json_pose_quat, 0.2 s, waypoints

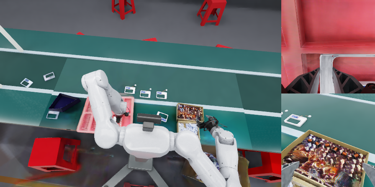R 254 -410 179, 75 28 -59, 36 -93 1, 82. L 230 234 35, 0 13 -99, -100 -3 -1, 16. Camera -152 30 1266, 46 3 -89, 10 -99 2
{"right": {"position": [0.254, -0.410, 0.179], "rotation": [0.077, -0.877, -0.168, -0.444], "gripper": 0.082}, "left": {"position": [0.230, 0.234, 0.035], "rotation": [0.049, -0.717, 0.694, 0.045], "gripper": 0.016}}

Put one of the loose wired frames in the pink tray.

{"left": {"position": [0.230, 0.236, 0.032], "rotation": [0.026, -0.718, 0.696, 0.010], "gripper": 0.000}}
